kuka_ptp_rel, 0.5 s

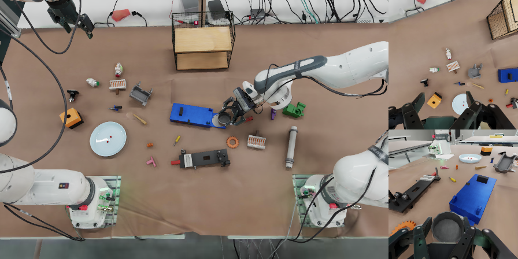R joints -24 51 56 -132 38 158 -127, 350 -95 55, -31 76 -57, 93 38 -1, 67. L joints 0 3 -5 -99 2 101 12, 574 487 398, -1 5 -100, -28 -96 -5, 83. Camera -57 34 1055, 33 2 -94, -1 -100 -2

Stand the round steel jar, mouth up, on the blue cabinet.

R: PTP_REL {A1 0.38, A2 2.55, A3 -0.86, A4 0.88, A5 -0.61, A6 0.71, A7 -1.97}
R: GRIP(26.9)
